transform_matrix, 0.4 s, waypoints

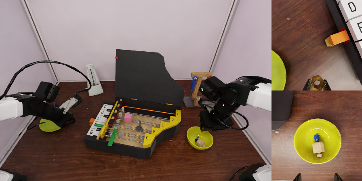R 201 -307 135, 17 2 -98, 5 -100 -1, 45. L 288 292 99, 42 -28 -86, -58 -81 -1, 19. Camera -163 -8 630, 78 -1 -62, -2 -100 -1
right matrix: 0.984 0.050 0.172 0.201 0.047 -0.999 0.018 -0.307 0.173 -0.009 -0.985 0.135; gripper: 0.045
left matrix: 0.700 -0.581 0.416 0.288 -0.506 -0.814 -0.284 0.292 0.504 -0.012 -0.864 0.099; gripper: 0.019

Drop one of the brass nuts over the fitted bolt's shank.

right matrix: 0.984 0.050 0.171 0.201 0.047 -0.999 0.019 -0.307 0.172 -0.011 -0.985 0.135
left matrix: 0.580 -0.733 0.356 0.257 -0.631 -0.680 -0.373 0.131 0.515 -0.008 -0.857 0.166; gripper: 0.000
